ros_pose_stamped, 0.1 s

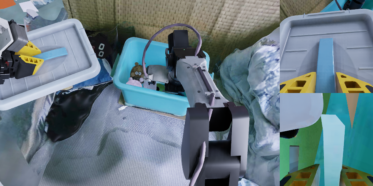R 512 -55 25, 28 2 -96, 96 4 28, 19. L 379 291 262, 54 -64 -54, -80 -58 -12, 22. Camera 110 -15 704, 45 9 -89, 20 -98 0
right_pose: {position: {x: 0.5117, y: -0.0550, z: 0.0252}, orientation: {x: 0.684, y: 0.716, z: 0.102, w: 0.095}}
right_gripper: {position: 0.0192}
left_pose: {position: {x: 0.3785, y: 0.2914, z: 0.2622}, orientation: {x: 0.769, y: -0.425, z: 0.446, w: 0.169}}
left_gripper: {position: 0.0222}

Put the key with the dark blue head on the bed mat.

right_pose: {position: {x: 0.5064, y: -0.0552, z: 0.0252}, orientation: {x: 0.688, y: 0.713, z: 0.104, w: 0.089}}
right_gripper: {position: 0.0066}
left_pose: {position: {x: 0.3785, y: 0.2913, z: 0.2623}, orientation: {x: 0.769, y: -0.425, z: 0.446, w: 0.169}}
left_gripper: {position: 0.0114}
